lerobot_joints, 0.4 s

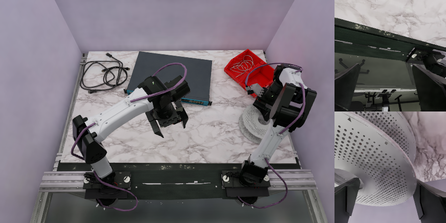R joints -23 119 92 -73 -3 -78, 307 -465 59, -15 11 -98, 80 -58 -18, 86. L joints -56 97 100 -84 1 -78, 153 19 222, 6 -15 -99, 37 -91 16, 86. Camera -173 39 965, 48 0 -88, -1 -100 0
{"right_j1.pos": -23.2, "right_j2.pos": 119.2, "right_j3.pos": 92.2, "right_j4.pos": -72.7, "right_j5.pos": -3.1, "right_j6.pos": -77.6, "right_grip.pos": 99, "left_j1.pos": -55.9, "left_j2.pos": 96.9, "left_j3.pos": 100.3, "left_j4.pos": -84.5, "left_j5.pos": 1.4, "left_j6.pos": -77.6, "left_grip.pos": 99}

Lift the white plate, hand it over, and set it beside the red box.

{"right_j1.pos": -22.9, "right_j2.pos": 121.7, "right_j3.pos": 106.2, "right_j4.pos": -84.5, "right_j5.pos": -2.9, "right_j6.pos": -77.3, "right_grip.pos": 100, "left_j1.pos": -55.9, "left_j2.pos": 96.9, "left_j3.pos": 100.3, "left_j4.pos": -84.5, "left_j5.pos": 1.4, "left_j6.pos": -77.6, "left_grip.pos": 100}
